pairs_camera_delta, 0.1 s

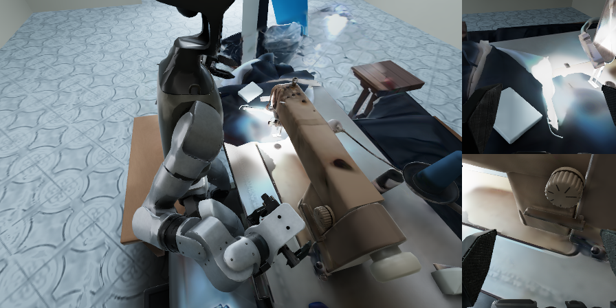R 122 142 434, 73 -12 67, 55 69 -48, 82. L 9 -303 764, 96 26 9, -14 75 -65, 82. Camera 587, 0 -63 -78

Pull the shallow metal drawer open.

R: position x=-23 y=+41 z=+14 rotation rx=-7.2 ry=-7.7 rz=+11.2
